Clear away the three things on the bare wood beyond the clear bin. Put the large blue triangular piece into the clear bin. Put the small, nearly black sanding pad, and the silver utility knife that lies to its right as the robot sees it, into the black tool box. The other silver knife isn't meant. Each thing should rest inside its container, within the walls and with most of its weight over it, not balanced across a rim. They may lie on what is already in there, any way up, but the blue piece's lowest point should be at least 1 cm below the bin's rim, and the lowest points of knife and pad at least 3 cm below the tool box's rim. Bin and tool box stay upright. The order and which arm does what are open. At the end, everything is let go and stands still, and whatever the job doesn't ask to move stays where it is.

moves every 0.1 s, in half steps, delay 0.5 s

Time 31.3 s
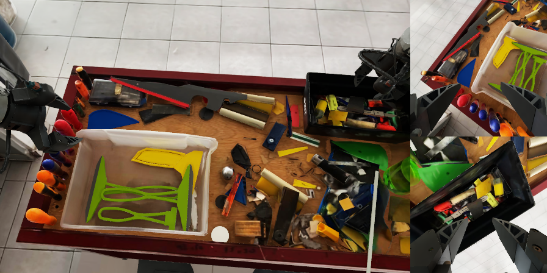C566 R606660356496599512422490562051e623582271 L431651329534591523538509408090e399592235

L520538536492526523500e552464587
L521532534494524521500e556472579
L521526532494522519500e555478567
L521522528495520515500e550484558
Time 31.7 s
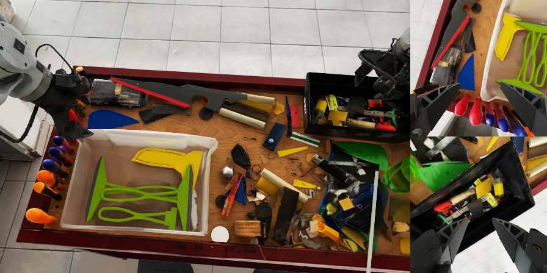C566 R606660356496599512422490562051e623582271 L435661338520598508515506401090e404580257

L518518522497516512500e540490542
L511514515497510508500e531494529
L507508509498506504500e518496518
L502504504e507498505
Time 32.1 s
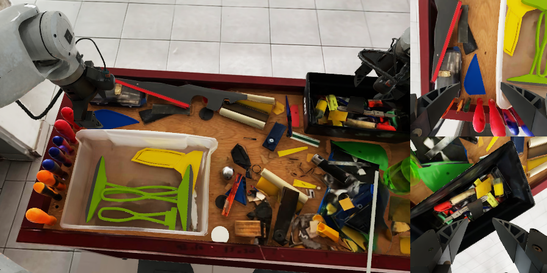C566 R606660356496599512422490562051e623582271 L439667346506600502497502400090e414573272

hold
hold
hold
hold
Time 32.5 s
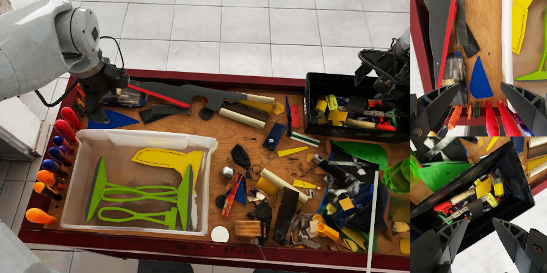C566 R606660356496599512422490562051e623582271 L442670349500600500488500401090e420571280

L502510500500498500494
L502522502500498500494
L504526500500498500488
L504526500500496500488
L504526502500496500488
L504528502500496500488
L504528500500498500488
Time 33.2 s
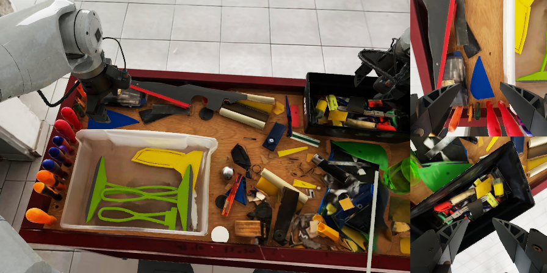C566 R606660356496599512422490562051e623582271 L442672349500600500489500401085e421572281

L504526498498498500488
L502526500498498500488e513502513
L502526500500500500492e515500513
L498526498
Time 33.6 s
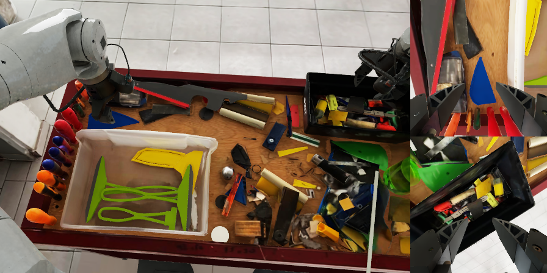C566 R606660356496599512422490562051e623582271 L443677350500600501492501400066e422574282

L498526498
L498524498
L500520498
L502514498
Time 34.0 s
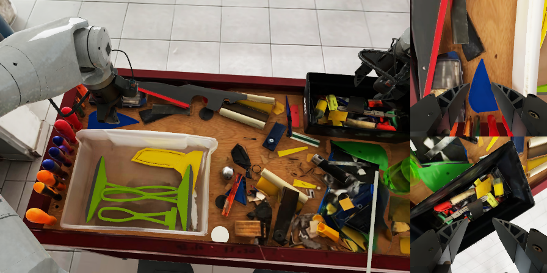C566 R606660356496599512422490562051e623582271 L443682350500600500493500400050e424576284

L502510498e513492509
L502508500e515490509
L496504502
L498504500
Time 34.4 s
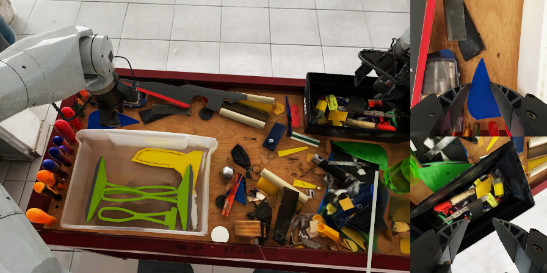C566 R606660356496599512422490562051e623582271 L443687350500600500492500400050e426577286

L498506498
L498506496500500500494
L498504496500500500494
L498504496498500500488e506496503
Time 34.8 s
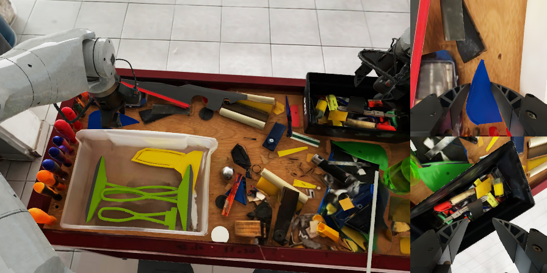C566 R606660356496599512422490562051e623582271 L443688350500600500492500400049e427577287

L498504496498500500488e506496503
L498504496500500502488
L497504494500500502488
L497504494498500500494
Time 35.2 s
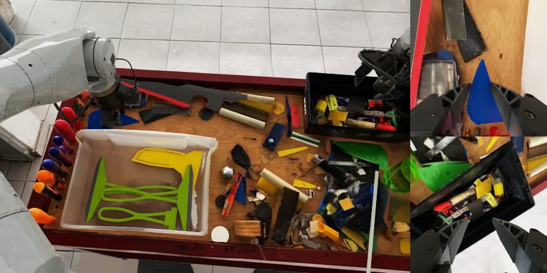C566 R606660356496599512422490562051e623582271 L443688350500600500492501400045e427576287

L497506494498500500494
L497494494498500500494
L499480494498500500504
L498478498
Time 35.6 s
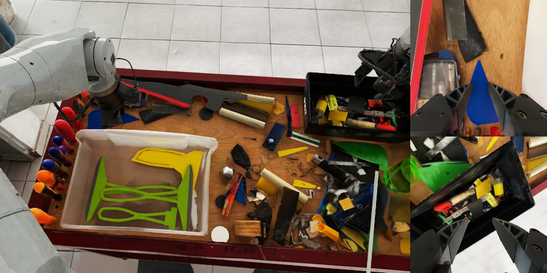C566 R606660356496599512422490562051e623582271 L443688351500600501492501400037e428576287

L496476502
L496474498
L498470500
L498470500
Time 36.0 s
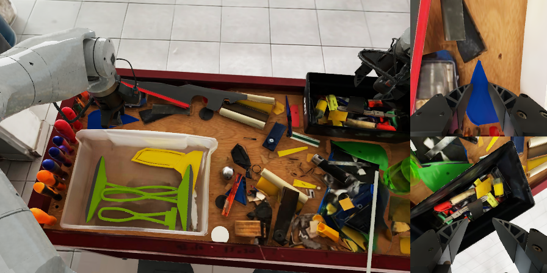C566 R606660356496599512422490562051e623582271 L443687350500600499492499400037e428575287

L498470500
L496470500e501478494
L496470500e501478494
L500468502
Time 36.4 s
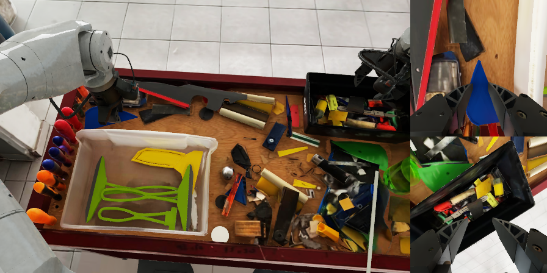C566 R606660356496599512422490562051e623582271 L443682350500600500492500400037e427572286

L502468502
L500470500
L498470500
L498472500
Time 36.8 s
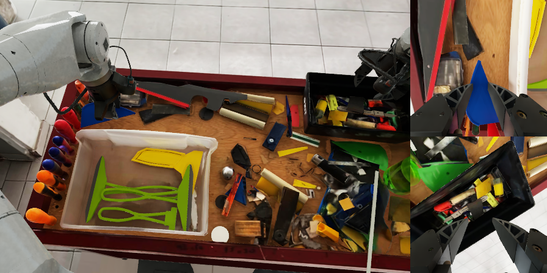C566 R606660356496599512422490562051e623582271 L443676350500600500492500400037e427569284

L498482500
L498494498
hold
hold
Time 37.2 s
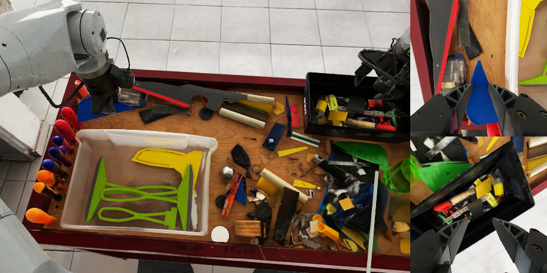C566 R606660356496599512422490562051e623582271 L443670350500600500492500400037e426566283

hold
hold
hold
hold
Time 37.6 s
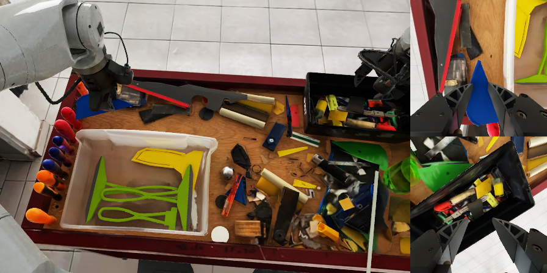C566 R606660356496599512422490562051e623582271 L443668350500600500492500400037e426565282

hold
L505500491502502500500
L510500481
L514498477502502500500
L514498479502504500500
L516498478
L514498477502504500500
L514498477
L514500477504502500500
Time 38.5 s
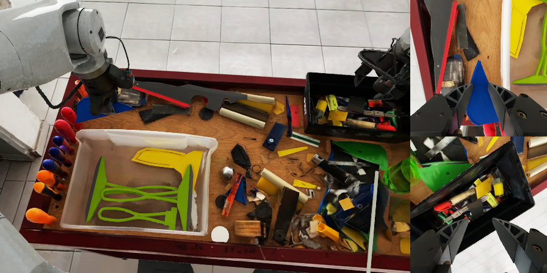C566 R606660356496599512422490562051e623582271 L445668346500600501491501400037e424564280

L516500478504504500500
L516498476
L514498479502504500500
L514498479
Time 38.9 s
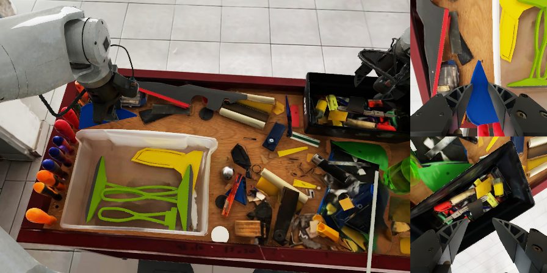C566 R606660356496599512422490562051e623582271 L448668341500600502489502401037e422562277

L516498476504502500500
L514498479
L516500476502504500500
L514498479
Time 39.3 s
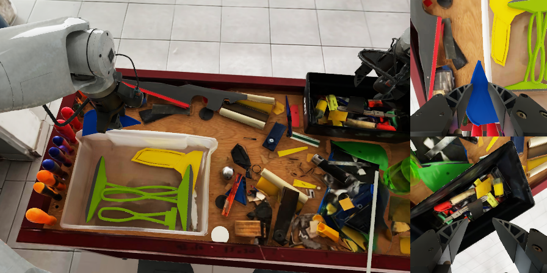C566 R606660356496599512422490562051e623582271 L450668337500600504486503401037e420561274

L514498477502504500500
L514498479
L516500476502504500500
L516500476504504500500
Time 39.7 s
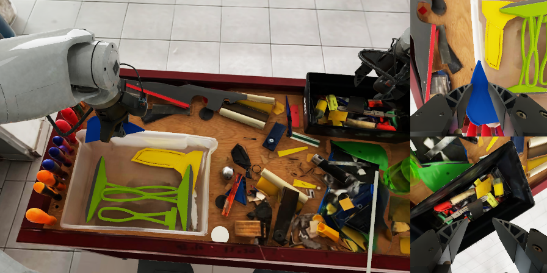C566 R606660356496599512422490562051e623582271 L453668332500600505485505401037e418560271

L514500477
L514498477502504498500
L516498478
L516500476502504500500
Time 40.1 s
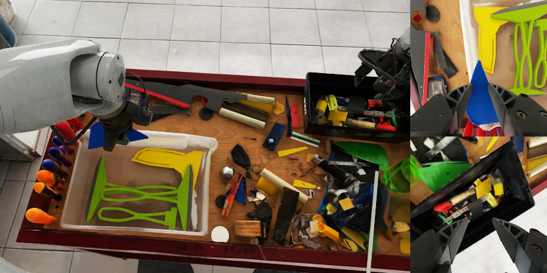C566 R606660356496599512422490562051e623582271 L456668327499600507482506402037e416560269

L516500476
L514500477504504500500
L514502479
L516504476502504500500
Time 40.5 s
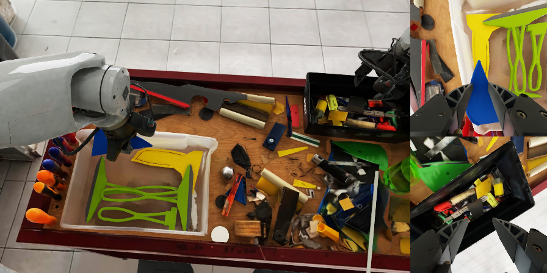C566 R606660356496599512422490562051e623582271 L459668322500600508480508402037e414560266

L514506477502504500500
L514508477504504500500
L514512479
L514516481500504500500
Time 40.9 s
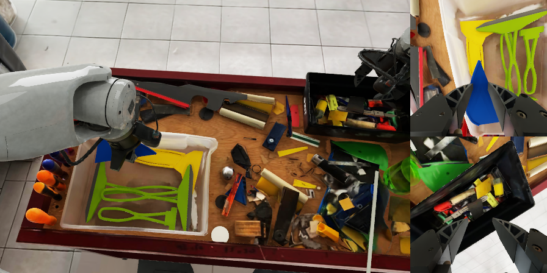C566 R606660356496599512422490562051e623582271 L462668317500599510478510403037e413560264

L510522483
L509524485
L505526489
L503528494
